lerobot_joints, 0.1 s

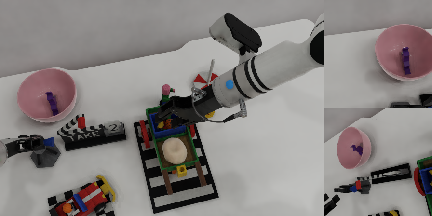R joints 48 82 -126 -84 92 52 51, 381 -16 213, 15 64 -75, -15 -74 -66, 36. L joints -21 -84 108 93 -44 -63 -22, 438 290 148, 50 -9 -86, -16 -99 1, 58. Camera 111 68 804, 45 -11 -89, -25 -97 0
{"right_j1.pos": 48.1, "right_j2.pos": 82.4, "right_j3.pos": -126.0, "right_j4.pos": -83.6, "right_j5.pos": 91.9, "right_j6.pos": 52.2, "right_j7.pos": 51.4, "right_grip.pos": 60, "left_j1.pos": -20.6, "left_j2.pos": -84.0, "left_j3.pos": 108.2, "left_j4.pos": 92.8, "left_j5.pos": -43.9, "left_j6.pos": -62.7, "left_j7.pos": -22.3, "left_grip.pos": 97}

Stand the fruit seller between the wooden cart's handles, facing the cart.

{"right_j1.pos": 53.2, "right_j2.pos": 82.0, "right_j3.pos": -129.6, "right_j4.pos": -84.9, "right_j5.pos": 84.5, "right_j6.pos": 52.2, "right_j7.pos": 54.4, "right_grip.pos": 61, "left_j1.pos": -20.6, "left_j2.pos": -84.0, "left_j3.pos": 108.2, "left_j4.pos": 92.8, "left_j5.pos": -43.9, "left_j6.pos": -62.7, "left_j7.pos": -22.3, "left_grip.pos": 100}
